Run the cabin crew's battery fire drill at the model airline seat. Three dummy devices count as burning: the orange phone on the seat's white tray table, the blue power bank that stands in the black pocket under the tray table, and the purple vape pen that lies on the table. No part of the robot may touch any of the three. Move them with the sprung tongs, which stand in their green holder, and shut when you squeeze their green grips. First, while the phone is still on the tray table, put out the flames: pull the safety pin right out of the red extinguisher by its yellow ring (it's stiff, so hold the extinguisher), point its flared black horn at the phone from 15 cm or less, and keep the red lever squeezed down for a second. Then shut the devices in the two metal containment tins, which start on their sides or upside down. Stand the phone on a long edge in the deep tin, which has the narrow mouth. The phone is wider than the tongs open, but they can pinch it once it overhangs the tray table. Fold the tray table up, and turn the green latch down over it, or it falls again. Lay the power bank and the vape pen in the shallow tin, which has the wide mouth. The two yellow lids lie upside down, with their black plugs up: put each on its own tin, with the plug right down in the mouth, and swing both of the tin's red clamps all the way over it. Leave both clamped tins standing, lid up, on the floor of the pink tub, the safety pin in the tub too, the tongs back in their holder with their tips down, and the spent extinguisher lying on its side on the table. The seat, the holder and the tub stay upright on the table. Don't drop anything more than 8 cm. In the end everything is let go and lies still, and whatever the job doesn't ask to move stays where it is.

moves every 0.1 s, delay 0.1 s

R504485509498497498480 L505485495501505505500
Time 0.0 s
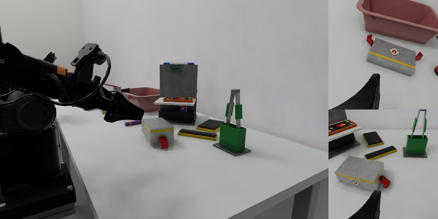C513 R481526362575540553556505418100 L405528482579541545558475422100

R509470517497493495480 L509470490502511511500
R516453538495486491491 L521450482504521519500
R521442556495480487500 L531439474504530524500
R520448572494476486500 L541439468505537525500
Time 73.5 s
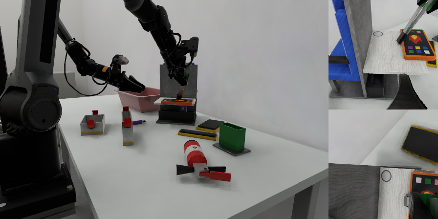C513 R519518435543580542485552416020 L483528447593534484484499401044

R494486493521499495490
R495495488530502494490
R497500486534505494490
R495497482533508492490
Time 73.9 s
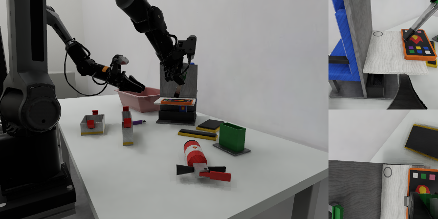C513 R516516430545573552485563424020 L483528447593534484484499401044

R498491486524508492490
R498488479522511489490
R498497468518514485490
R495508459516516483490
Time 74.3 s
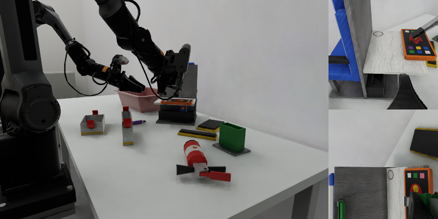C513 R513519420556552564483583447020 L483528447593534484484499401044

R492513464513513484490
R490511472512509487490
R490506485510504490490
R490503493509501493490
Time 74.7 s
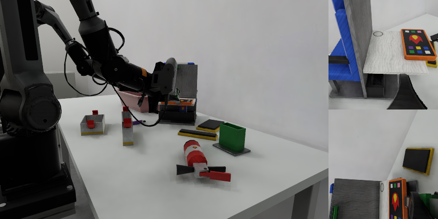C513 R510525408570538560488590457020 L483528447593534484484499401044

R494498499507500495490
R498495503505499497490
R499494505503499498490
R499495505502499498490
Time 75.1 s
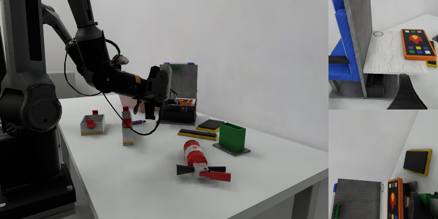C513 R508527405573532561491592463020 L483528447593534484484499401044

R499495505502499498490
R499496505502499498490
R500496504502499498490
R501497503
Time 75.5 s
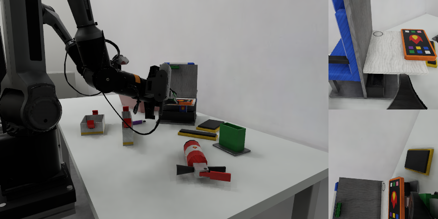C513 R508526405573530561492593463020 L483528447593534484484499401044

R500498503
R500499502
hold
hold
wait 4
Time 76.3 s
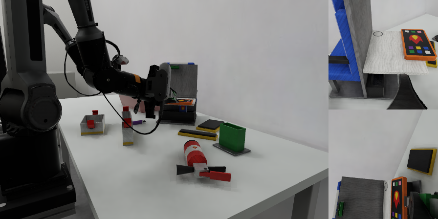C513 R508526406573529562493593464020 L483528447593534484484499401044

R500500500500500500514
R500500500500500500512
R500500500500500500508
hold
hold
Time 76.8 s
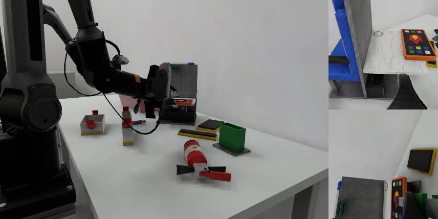C513 R508526406573529562493593464033 L483528447593534484484499401044

hold
R501501504
R501503508
R501503510
R501504510
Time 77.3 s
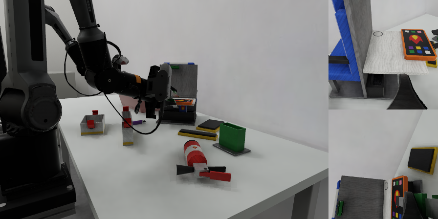C513 R508526408572529563494593464033 L483528447593534484484499401044

R502504509
R503504509
R503503508
R502503508
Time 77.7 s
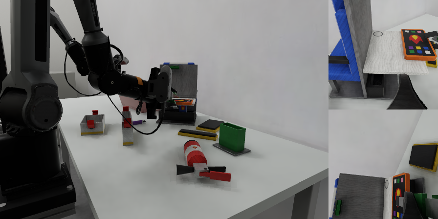C513 R508528411572529563494593464033 L483528447593534484484499401044

R502502504
hold
hold
hold
